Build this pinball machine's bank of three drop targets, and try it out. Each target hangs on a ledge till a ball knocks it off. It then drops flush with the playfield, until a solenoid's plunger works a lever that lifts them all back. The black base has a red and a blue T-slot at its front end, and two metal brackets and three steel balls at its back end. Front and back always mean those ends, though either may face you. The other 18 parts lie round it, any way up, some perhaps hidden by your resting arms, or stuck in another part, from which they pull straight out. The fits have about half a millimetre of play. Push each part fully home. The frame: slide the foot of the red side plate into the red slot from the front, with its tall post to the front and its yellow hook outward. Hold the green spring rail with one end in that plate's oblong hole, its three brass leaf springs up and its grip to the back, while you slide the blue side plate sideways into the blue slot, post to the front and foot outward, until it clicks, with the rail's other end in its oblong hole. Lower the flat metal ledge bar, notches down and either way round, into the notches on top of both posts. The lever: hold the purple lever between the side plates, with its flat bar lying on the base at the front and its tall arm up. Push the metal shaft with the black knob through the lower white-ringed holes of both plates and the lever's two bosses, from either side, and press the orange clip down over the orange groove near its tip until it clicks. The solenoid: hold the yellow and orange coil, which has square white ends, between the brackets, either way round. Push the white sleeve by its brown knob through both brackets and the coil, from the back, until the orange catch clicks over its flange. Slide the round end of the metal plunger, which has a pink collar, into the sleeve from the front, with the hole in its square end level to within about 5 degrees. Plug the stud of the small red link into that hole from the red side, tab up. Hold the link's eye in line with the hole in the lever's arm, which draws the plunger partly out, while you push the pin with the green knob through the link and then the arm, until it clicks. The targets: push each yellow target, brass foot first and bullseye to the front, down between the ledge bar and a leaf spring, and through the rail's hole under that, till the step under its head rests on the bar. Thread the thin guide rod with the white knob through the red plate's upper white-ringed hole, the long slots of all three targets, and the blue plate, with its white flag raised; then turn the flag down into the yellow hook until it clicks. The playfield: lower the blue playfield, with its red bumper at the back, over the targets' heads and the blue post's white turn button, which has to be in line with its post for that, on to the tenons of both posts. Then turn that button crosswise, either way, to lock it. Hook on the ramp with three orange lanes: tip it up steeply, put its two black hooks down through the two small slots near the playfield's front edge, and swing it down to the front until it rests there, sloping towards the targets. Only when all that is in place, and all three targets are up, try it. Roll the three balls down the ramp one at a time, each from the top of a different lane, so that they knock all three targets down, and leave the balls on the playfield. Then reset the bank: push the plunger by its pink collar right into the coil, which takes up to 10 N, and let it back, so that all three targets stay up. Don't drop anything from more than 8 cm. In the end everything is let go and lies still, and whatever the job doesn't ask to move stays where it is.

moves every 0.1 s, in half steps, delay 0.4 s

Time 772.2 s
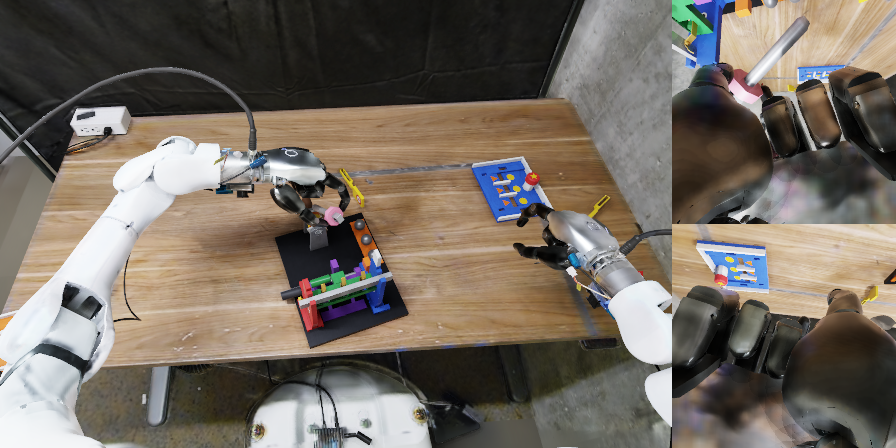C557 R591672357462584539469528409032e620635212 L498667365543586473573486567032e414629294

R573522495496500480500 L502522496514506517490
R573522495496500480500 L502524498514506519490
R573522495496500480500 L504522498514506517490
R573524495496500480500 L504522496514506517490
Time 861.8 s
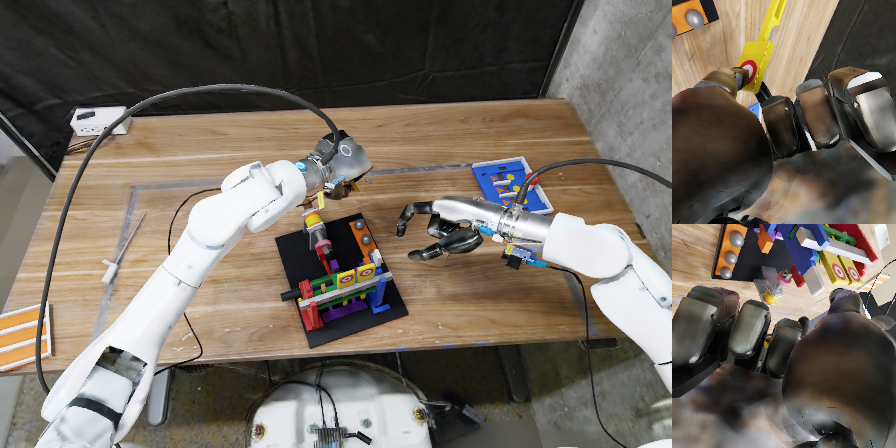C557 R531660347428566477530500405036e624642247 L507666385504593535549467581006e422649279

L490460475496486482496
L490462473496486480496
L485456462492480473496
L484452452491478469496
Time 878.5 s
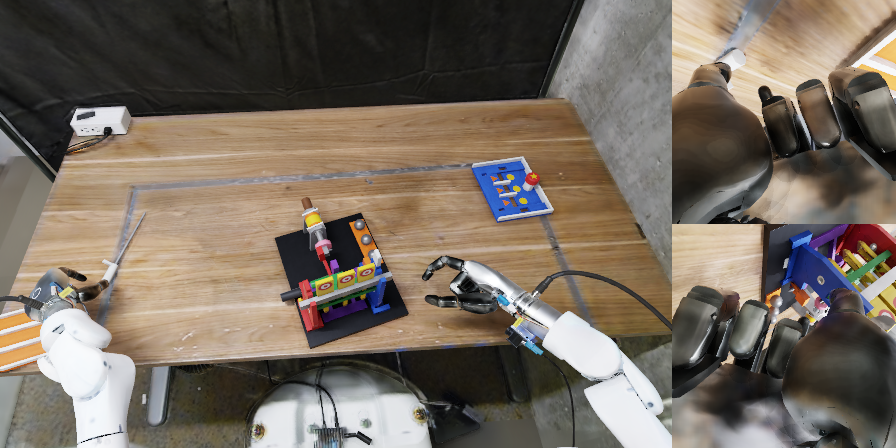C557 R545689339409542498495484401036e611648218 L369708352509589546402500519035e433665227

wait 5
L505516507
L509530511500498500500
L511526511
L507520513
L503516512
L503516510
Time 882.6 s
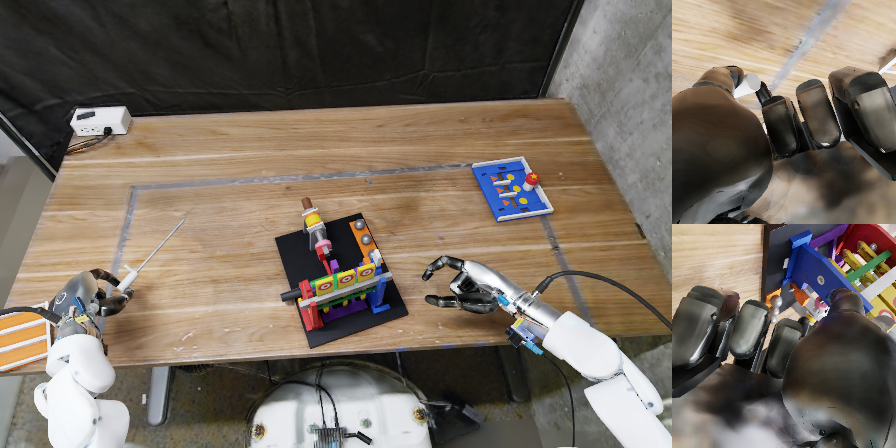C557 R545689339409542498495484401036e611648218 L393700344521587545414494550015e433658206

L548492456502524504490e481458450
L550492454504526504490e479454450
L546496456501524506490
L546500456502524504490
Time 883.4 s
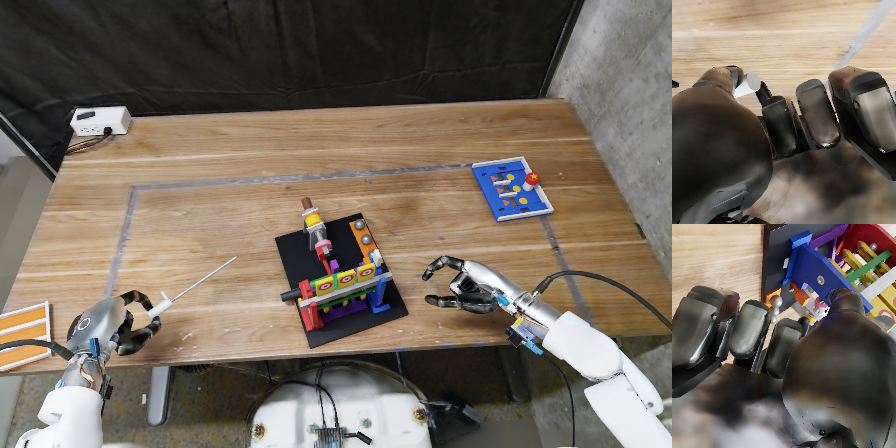C557 R545689339409542498495484401036e611648218 L414696328532586541437487576015e428644186

L546508460502524504490
L539512469502518504490
L534510479502514504490
L534510483500510500490
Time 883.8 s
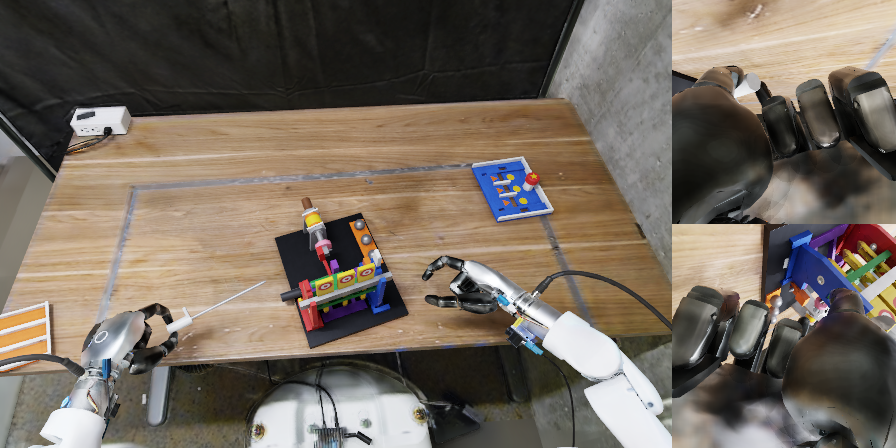C557 R545689339409542498495484401036e611648218 L425696320537585537452483586015e426638181

L527506488500508500490
L517504494502506500490
L512506499
L512508501
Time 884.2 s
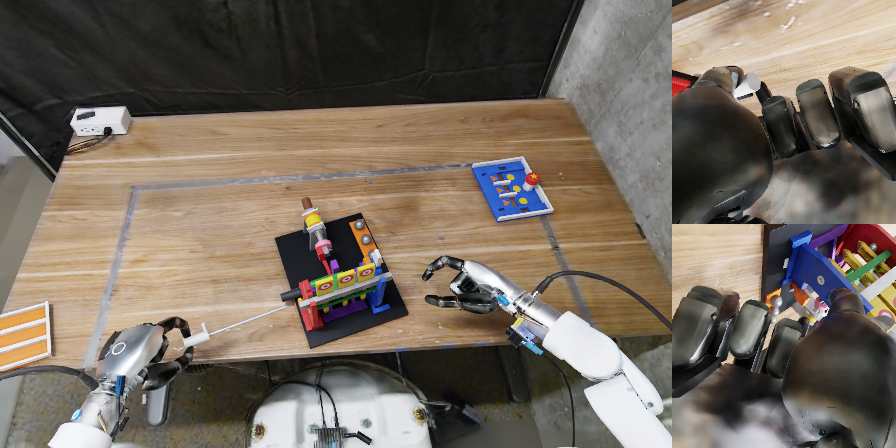C557 R545689339409542498495484401036e611648218 L433698315539586534462482591015e424635179

L514506503
L514504505
L514504505
L513504507
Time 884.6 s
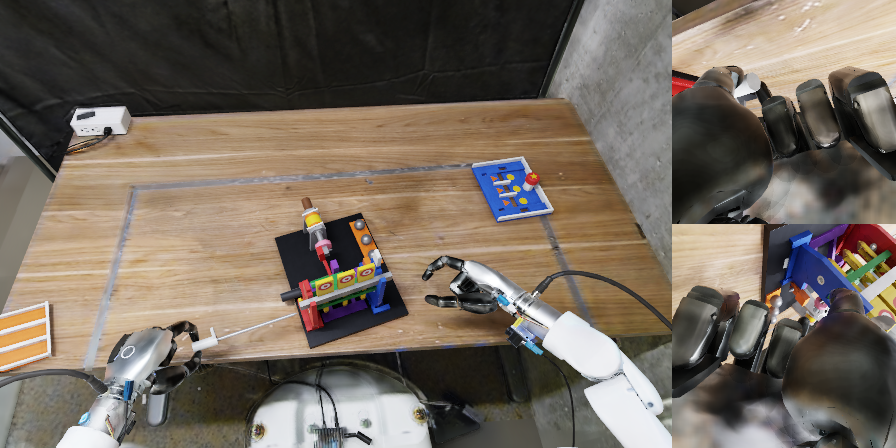C557 R545689339409542498495484401036e611648218 L436700314539586533464481591015e424635179

L508500505
L504498502
hold
hold
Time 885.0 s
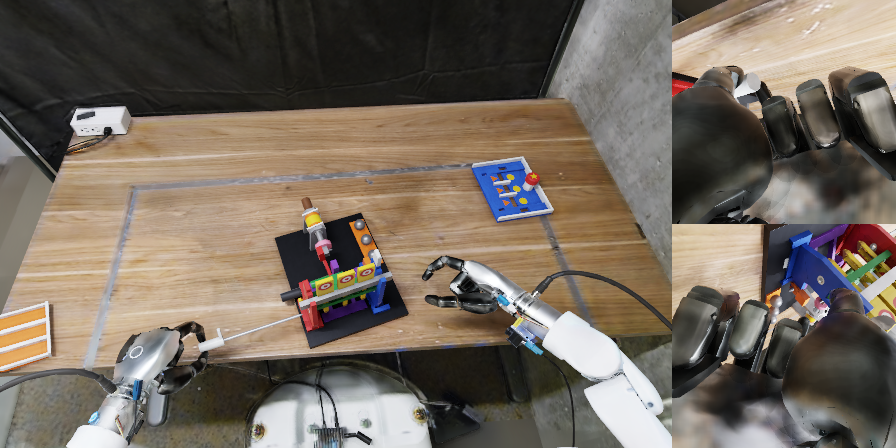C557 R545689339409542498495484401036e611648218 L438701315539586533464481591015e425636179

L506494505500498500490
L510492505500496498490
L510494503
L504498500
hold
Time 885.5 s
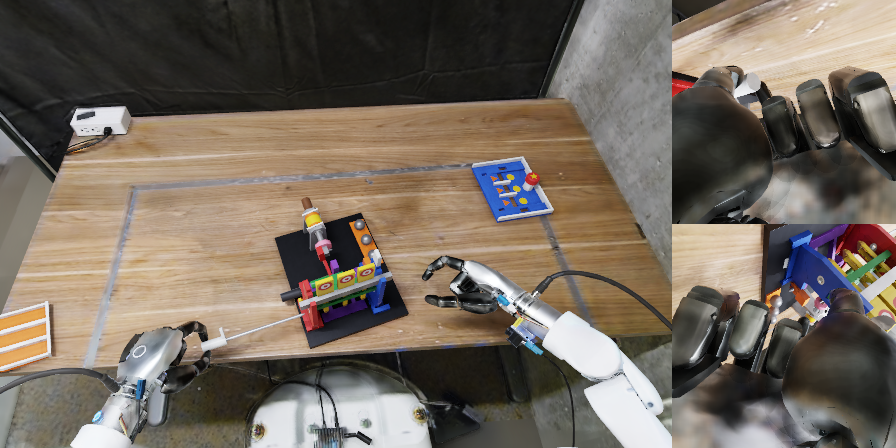C557 R545689339409542498495484401036e611648218 L438701315539586533464481591015e426636180

hold
hold
hold
L506500501
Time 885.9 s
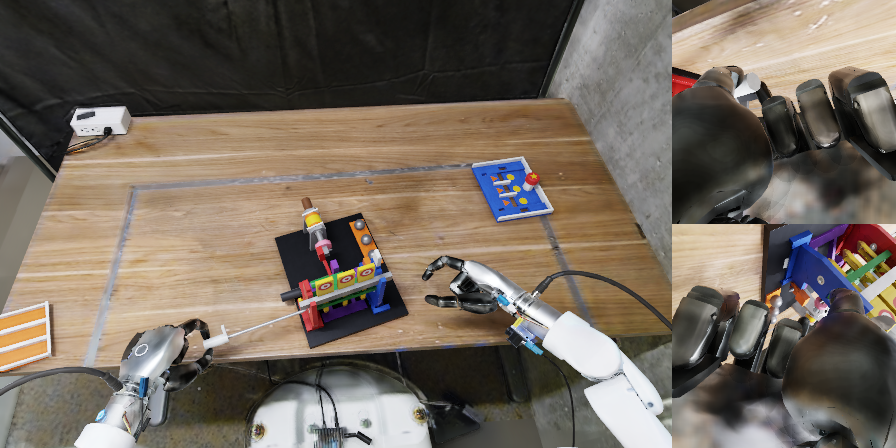C557 R545689339409542498495484401036e611648218 L440700316539585534462481591015e427636179

L512500503502500500490
L516502503
L516500505
L519498508
L520494506
L500500500500500500490
hold
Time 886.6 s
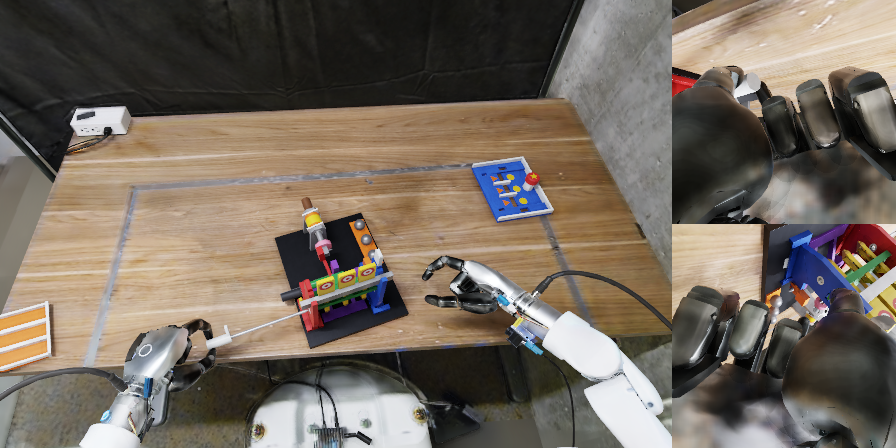C557 R545689339409542498495484401036e611648218 L441701316538586534462481590014e428637179

hold
hold
hold
L500498498
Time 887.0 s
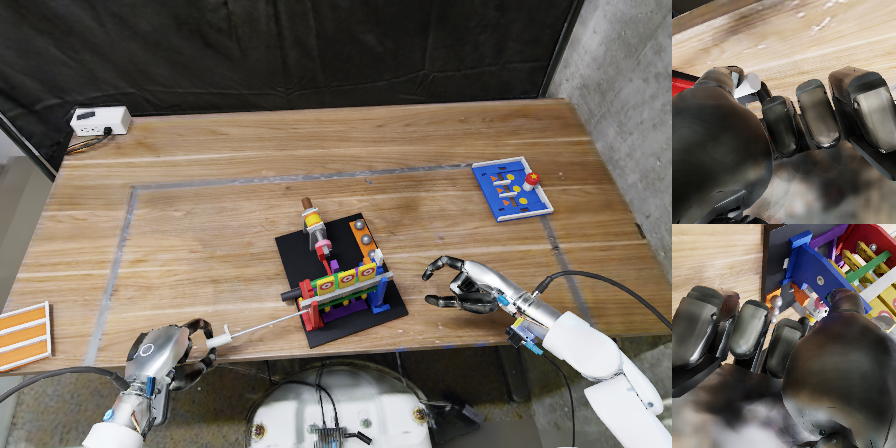C557 R545689339409542498495484401036e611648218 L441701316538586534461481590014e428637179

L498496496502498500490
L496494496
L496494496502498502490
L496496498
L498498500
L500500502
L504500502
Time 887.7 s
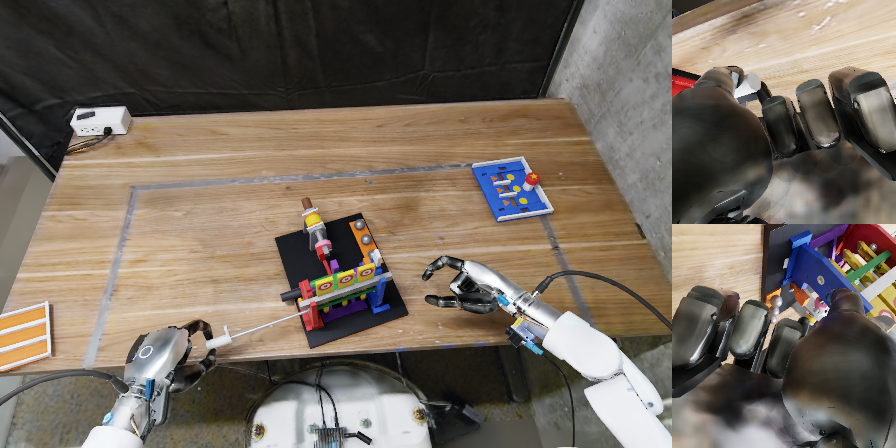C557 R545689339409542498495484401036e611648218 L441701315538586535461480590014e429636178

L506500503
L506500505
L506500505
L506500505
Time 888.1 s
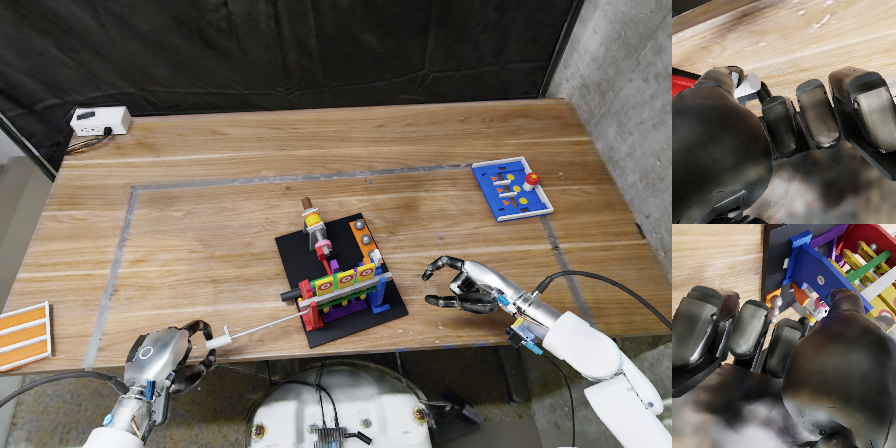C557 R545689339409542498495484401036e611648218 L441700315537586536461479590014e429636178

L506500505
L506500505
L508500505
L511500507
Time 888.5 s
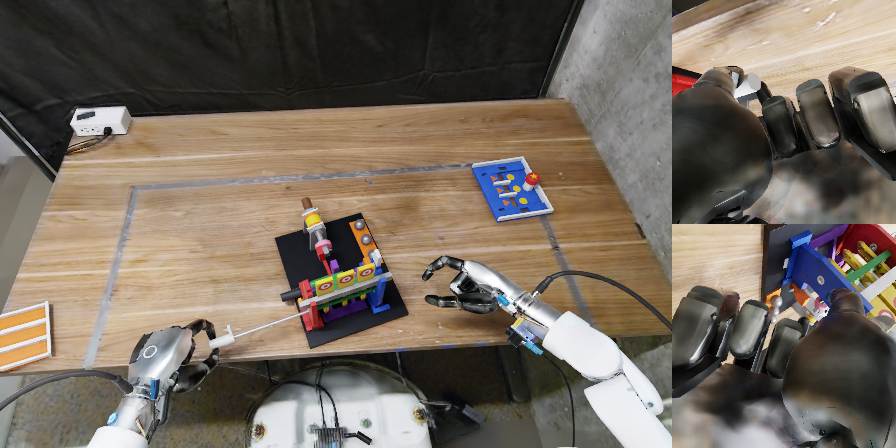C557 R545689339409542498495484401036e611648218 L443700316537586536461479590014e430637178

L508500505
L508500505
L510500505
L513500507
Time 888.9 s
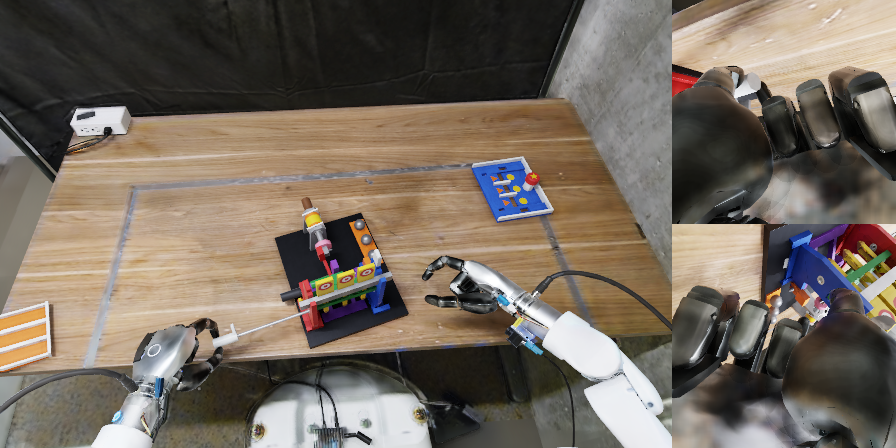C557 R545689339409542498495484401036e611648218 L445700316537586536461479590014e431637178

L513500507
L508500505
L508500505
L509500507
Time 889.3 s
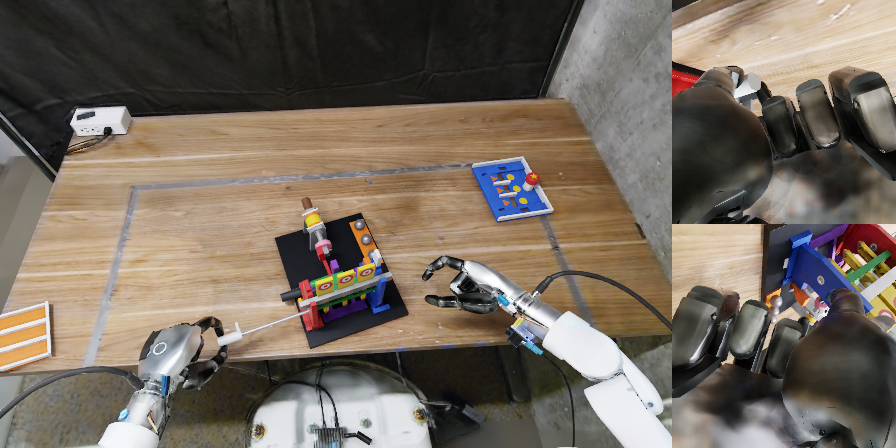C557 R545689339409542498495484401036e611648218 L447700317537586536461479590014e432638179

L513500507
L513500507
L513500507
L511500507
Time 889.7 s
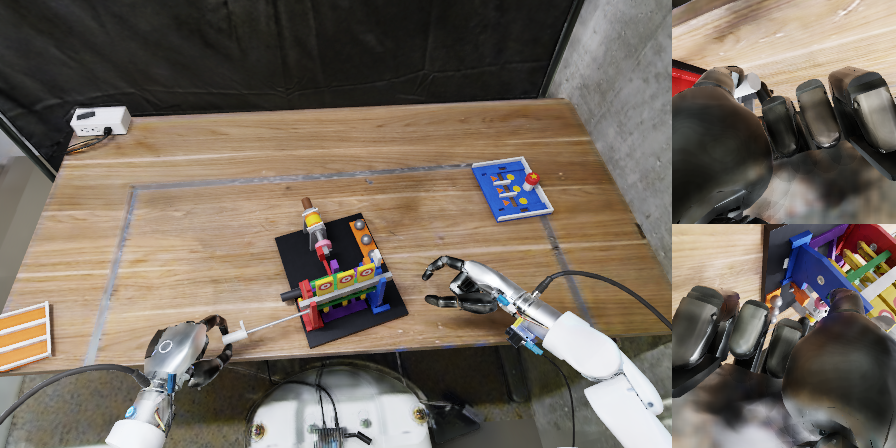C557 R545689339409542498495484401036e611648218 L449700318537586536461479590014e432639179

L512500505
L512500505
L513500507
L513500507
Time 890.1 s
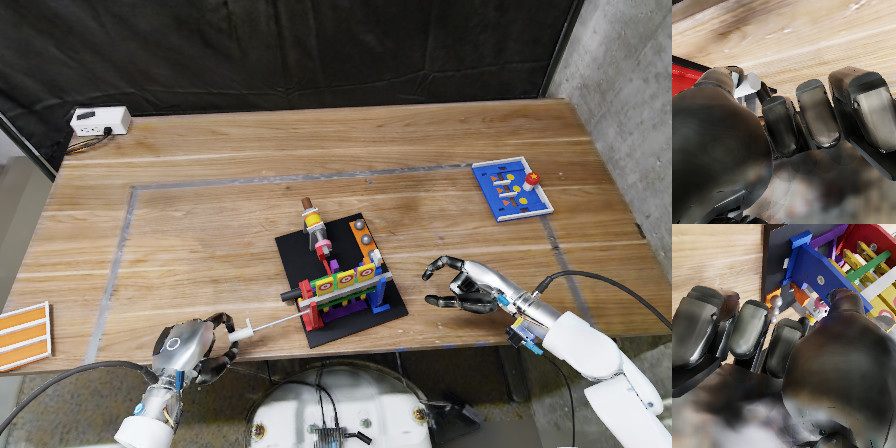C557 R545689339409542498495484401036e611648218 L452700319537586536461479590014e434640179

L513500507
L512500505
L512498505
L513500507
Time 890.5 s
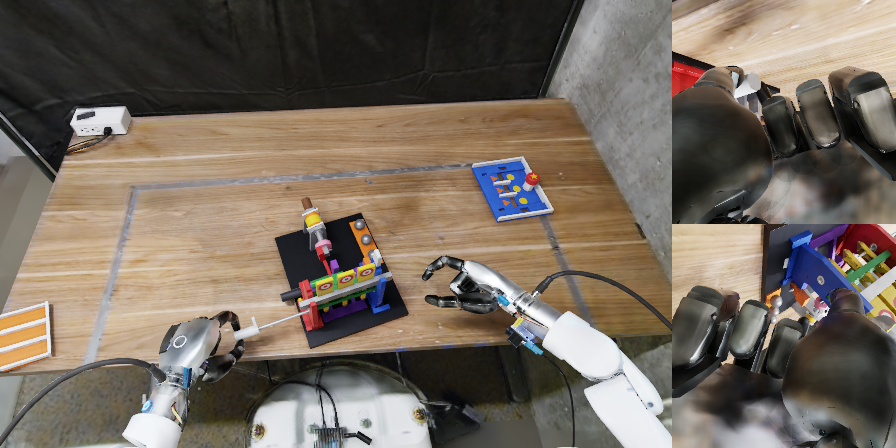C557 R545689339409542498495484401036e611648218 L454701320537586536461479590014e435641180

L515500507
L515500507
L513500507
L512498505
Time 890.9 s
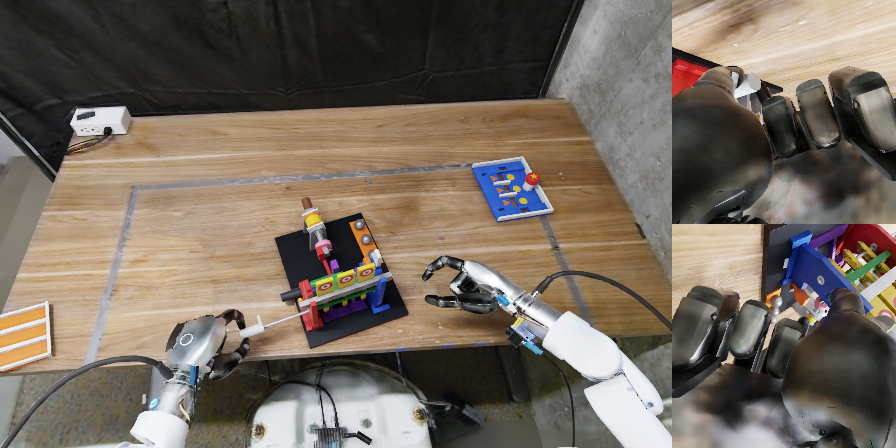C557 R545689339409542498495484401036e611648218 L457701321537586536461479590014e436642180

L512498505
L513500507
L515500507
L515500507
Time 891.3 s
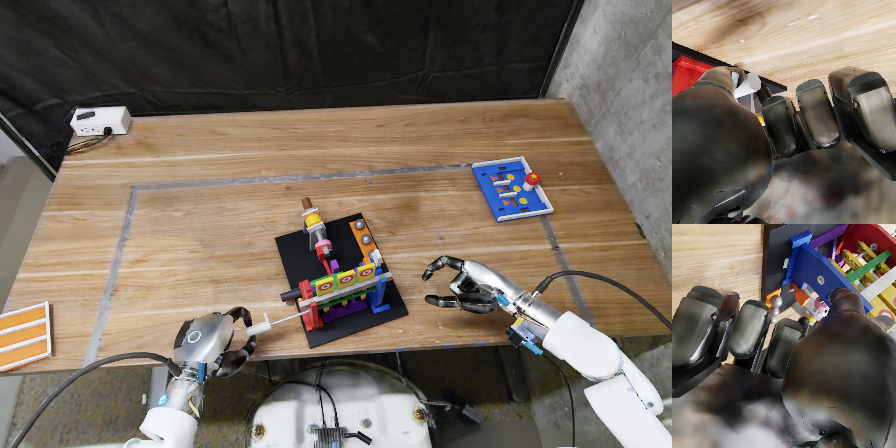C557 R545689339409542498495484401036e611648218 L460701322537586536461479590014e437643181

L513500507
L512498505
L512498505
L513500507
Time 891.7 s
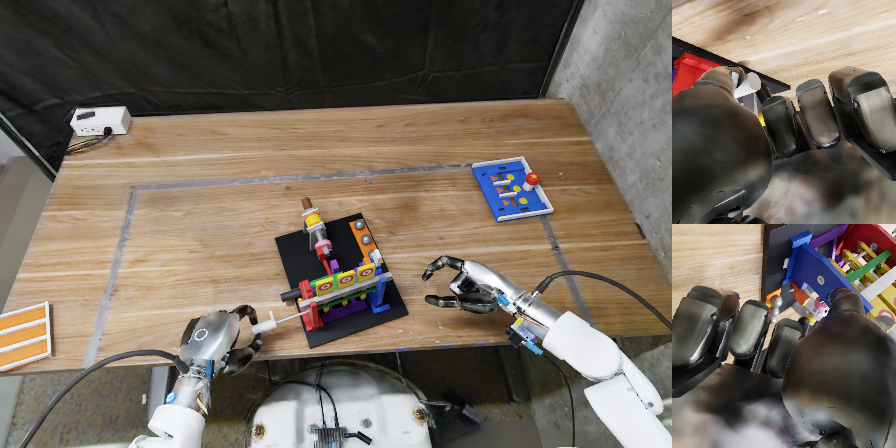C557 R545689339409542498495484401036e611648218 L462701323537586536461479590014e438644182

L515500507
L513500507
L514500505
L514500505
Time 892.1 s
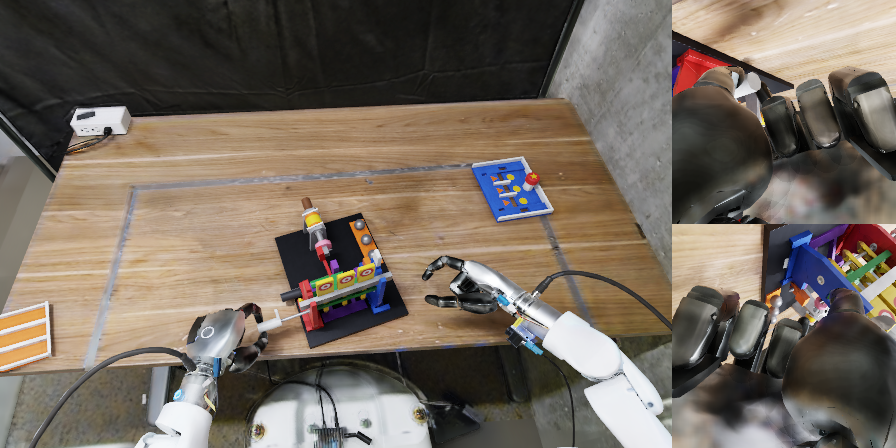C557 R545689339409542498495484401036e611648218 L465700324537586536461479590014e440645183

L514500505
L513500507
L513498507
L513498507
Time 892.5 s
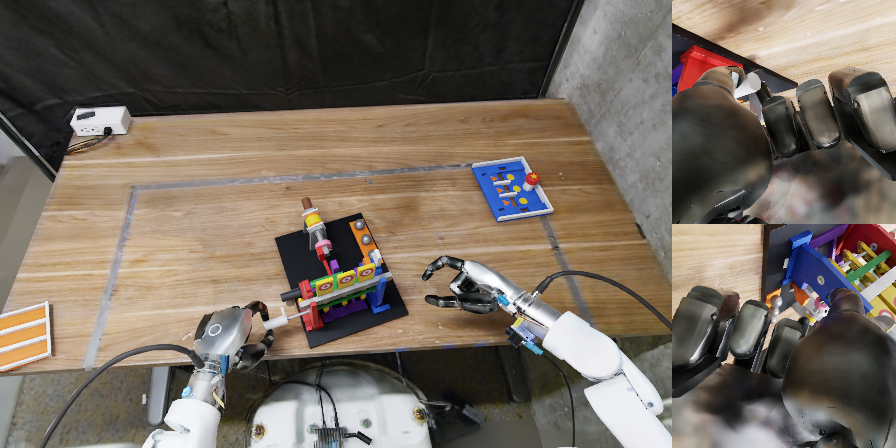C557 R545689339409542498495484401036e611648218 L468701325537586536461479590014e441646183

L513500507
L514500505
L508500503
hold
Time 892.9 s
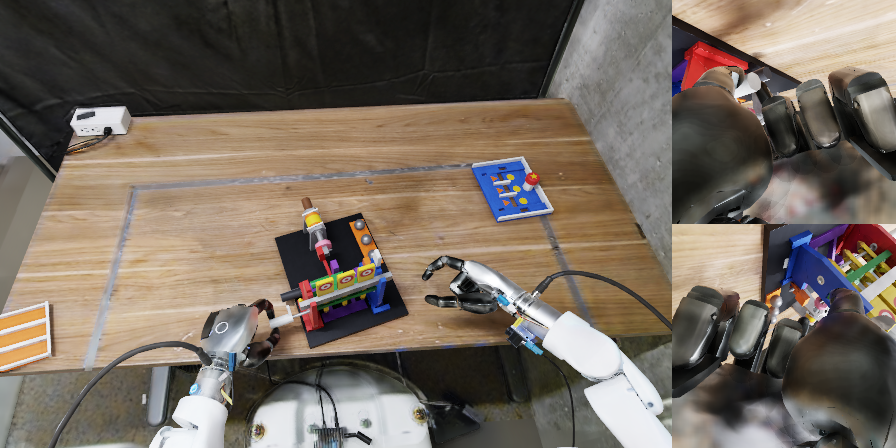C557 R545689339409542498495484401036e611648218 L471700326537586536461479590014e442647184

hold
hold
L502500502
L502500502502500498490
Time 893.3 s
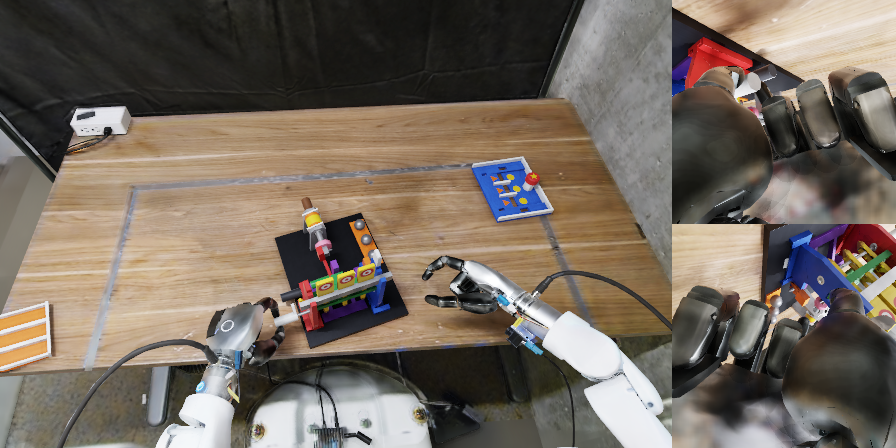C557 R545689339409542498495484401036e611648218 L472700326537586536461479590014e443648185

L504500502
L506500503
L506500505
L506500505
L506500503
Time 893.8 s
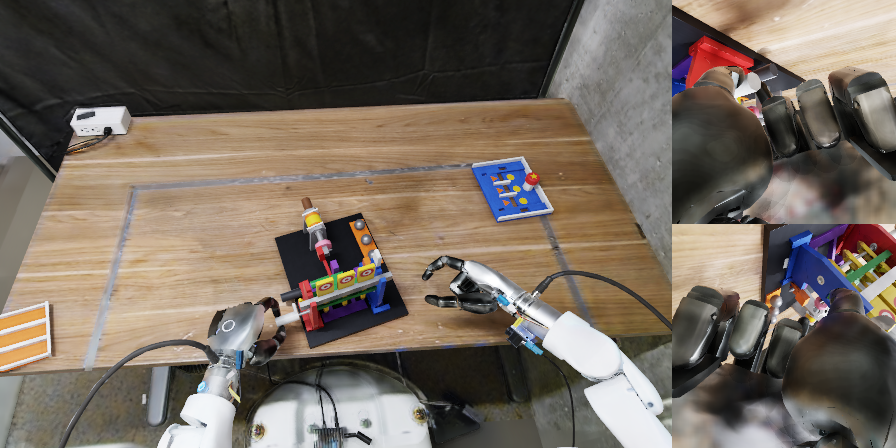C557 R545689339409542498495484401036e611648218 L473701327537585536461479589014e444648185

L506500503
L508500503
L508500503
L510500505
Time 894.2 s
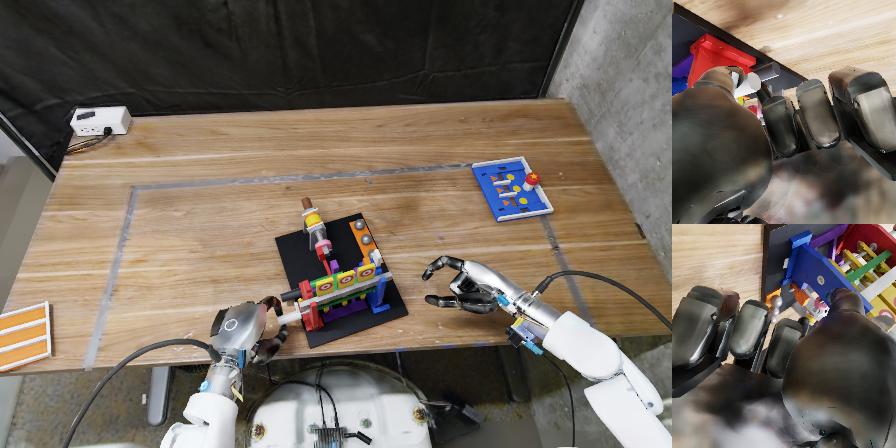C557 R545689339409542498495484401036e611648218 L474700327537585537461479589014e444649185

L512500505
L514500505
L514500505
L512500503
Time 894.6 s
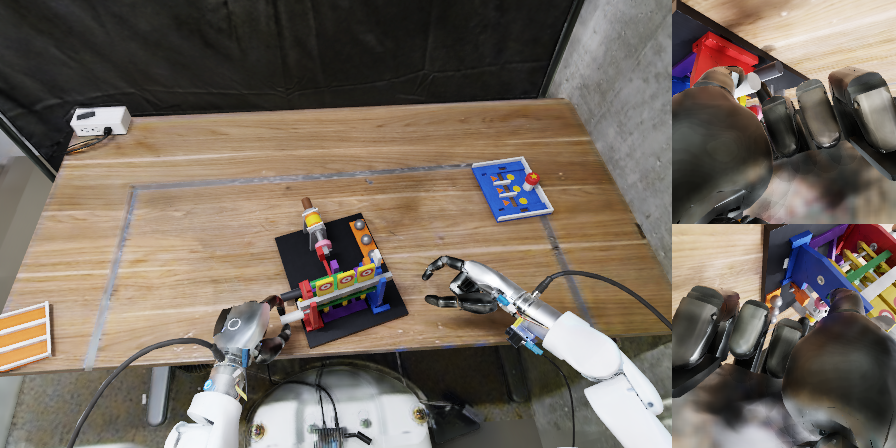C557 R545689339409542498495484401036e611648218 L475700328537585537461479589014e445649186

L510500503
L508500503
L508500503
L506500503
